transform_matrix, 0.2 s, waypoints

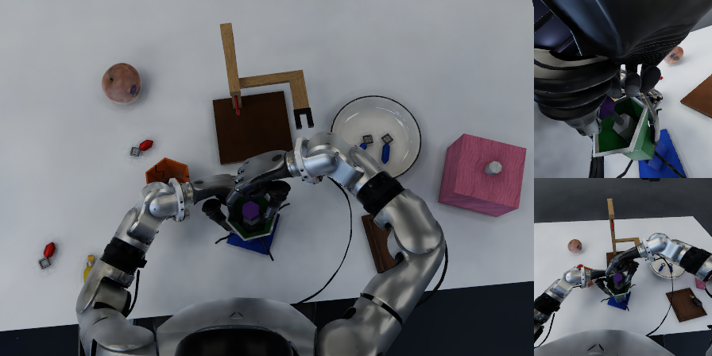R 218 -12 168, -67 16 -72, -25 -97 2, 41, tips -14 -71 138, -14 -125 135, 0 -77 86, 15 -79 83, 27 -83 74. L 226 -5 91, -63 -60 -50, 68 -73 1, 53, tips -4 65 135, -6 132 132, 6 81 79, 21 84 75, 35 84 71. Camera 69 -38 956, 26 0 -97, -1 -100 0
right matrix: 0.693 -0.255 -0.674 0.218 -0.200 -0.967 0.160 -0.012 -0.692 0.024 -0.721 0.168; gripper: 0.041; thumb: -0.014 -0.071 0.138; index: -0.014 -0.125 0.135; middle: 0.000 -0.077 0.086; ring: 0.015 -0.079 0.083; little: 0.027 -0.083 0.074
left matrix: 0.370 0.682 -0.631 0.226 0.332 -0.731 -0.596 -0.005 -0.868 0.010 -0.497 0.091; gripper: 0.053; thumb: -0.004 0.065 0.135; index: -0.006 0.132 0.132; middle: 0.006 0.081 0.079; ring: 0.021 0.084 0.075; little: 0.035 0.084 0.071

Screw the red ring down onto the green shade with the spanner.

right matrix: 0.707 0.096 -0.701 0.224 0.065 -0.995 -0.072 -0.016 -0.705 0.005 -0.710 0.178; gripper: 0.046; index: -0.014 -0.124 0.135
left matrix: 0.370 0.683 -0.630 0.226 0.332 -0.731 -0.596 -0.005 -0.868 0.011 -0.497 0.091; gripper: 0.043; ring: 0.021 0.083 0.075
